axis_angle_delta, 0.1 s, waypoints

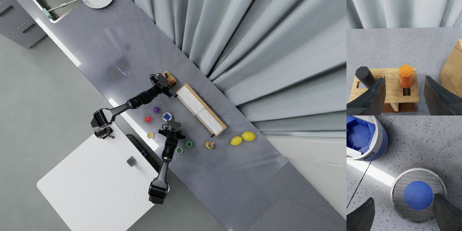R 367 -33 67, 23 24 -94, 57 -82 -6, 56. L 554 211 137, 81 4 -59, 5 -100 0, 41. Camera 358 -55 1299, 6 7 -100, 75 -66 0

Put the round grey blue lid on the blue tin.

right position: 1.4 -0.3 1.8; rotation: 0.01 -1.00 0.01 6.1; gripper: 5.6
left position: 0.0 0.0 0.0; rotation: -0.62 0.72 0.32 0.2; gripper: 4.2
